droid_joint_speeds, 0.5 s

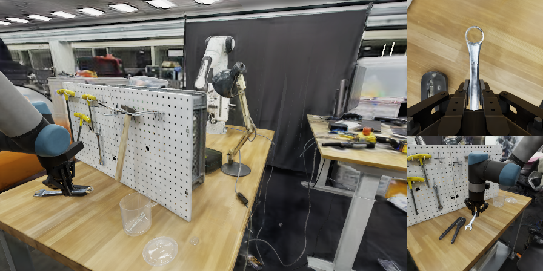R joints -164 -65 123 -155 -96 76, 467 246 73, 14 -7 -99, -87 -49 -9, 13. Camera 157 -445 468, 84 45 -30, 48 -88 2

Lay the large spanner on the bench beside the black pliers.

[-0.07, 0.04, -0.02, 0.12, 0.12, 0.06, 1.00]
